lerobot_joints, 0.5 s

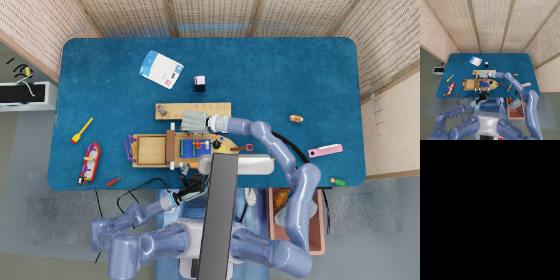R joints 62 -103 66 -51 -46 -42 -100, 427 86 166, -12 -1 -99, -6 100 0, 27, tips -33 84 130, -32 133 132, -28 83 92, -42 84 79, -72 98 93. L joints -8 -118 -9 -56 155 74 106, 266 78 122, 99 9 -5, 9 -100 1, 54, tips 19 73 127, 16 146 128, 15 85 84, 29 85 71, 58 99 87. Camera 167 9 1422, 17 1 -99, 6 -100 0
{"right_j1.pos": 61.9, "right_j2.pos": -103.3, "right_j3.pos": 66.3, "right_j4.pos": -51.4, "right_j5.pos": -46.2, "right_j6.pos": -42.3, "right_j7.pos": -100.1, "right_grip.pos": 29, "right_thumb_x.pos": -32.6, "right_thumb_y.pos": 84.5, "right_thumb_z.pos": 129.6, "right_index_x.pos": -31.5, "right_index_y.pos": 133.0, "right_index_z.pos": 131.6, "right_middle_x.pos": -27.8, "right_middle_y.pos": 83.4, "right_middle_z.pos": 92.0, "right_ring_x.pos": -41.9, "right_ring_y.pos": 84.0, "right_ring_z.pos": 78.5, "right_little_x.pos": -71.7, "right_little_y.pos": 97.5, "right_little_z.pos": 92.6, "left_j1.pos": -8.5, "left_j2.pos": -117.7, "left_j3.pos": -9.5, "left_j4.pos": -56.0, "left_j5.pos": 155.4, "left_j6.pos": 73.8, "left_j7.pos": 106.2, "left_grip.pos": 58, "left_thumb_x.pos": 18.6, "left_thumb_y.pos": 72.6, "left_thumb_z.pos": 127.3, "left_index_x.pos": 15.6, "left_index_y.pos": 145.8, "left_index_z.pos": 128.5, "left_middle_x.pos": 15.0, "left_middle_y.pos": 85.1, "left_middle_z.pos": 84.4, "left_ring_x.pos": 29.1, "left_ring_y.pos": 85.0, "left_ring_z.pos": 70.9, "left_little_x.pos": 57.8, "left_little_y.pos": 98.9, "left_little_z.pos": 87.3}

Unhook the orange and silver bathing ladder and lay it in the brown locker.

{"right_j1.pos": 61.9, "right_j2.pos": -103.3, "right_j3.pos": 66.3, "right_j4.pos": -51.4, "right_j5.pos": -46.2, "right_j6.pos": -42.3, "right_j7.pos": -100.1, "right_grip.pos": 35, "right_thumb_x.pos": -32.4, "right_thumb_y.pos": 84.8, "right_thumb_z.pos": 129.4, "right_index_x.pos": -31.4, "right_index_y.pos": 132.3, "right_index_z.pos": 131.4, "right_middle_x.pos": -27.8, "right_middle_y.pos": 83.4, "right_middle_z.pos": 92.0, "right_ring_x.pos": -41.9, "right_ring_y.pos": 84.0, "right_ring_z.pos": 78.5, "right_little_x.pos": -71.6, "right_little_y.pos": 97.5, "right_little_z.pos": 92.5, "left_j1.pos": -11.1, "left_j2.pos": -121.3, "left_j3.pos": -10.5, "left_j4.pos": -47.3, "left_j5.pos": 155.3, "left_j6.pos": 78.6, "left_j7.pos": 103.5, "left_grip.pos": 65, "left_thumb_x.pos": 18.5, "left_thumb_y.pos": 72.9, "left_thumb_z.pos": 127.2, "left_index_x.pos": 15.6, "left_index_y.pos": 145.4, "left_index_z.pos": 128.4, "left_middle_x.pos": 15.0, "left_middle_y.pos": 85.1, "left_middle_z.pos": 84.3, "left_ring_x.pos": 29.1, "left_ring_y.pos": 85.0, "left_ring_z.pos": 70.9, "left_little_x.pos": 57.8, "left_little_y.pos": 98.9, "left_little_z.pos": 87.3}
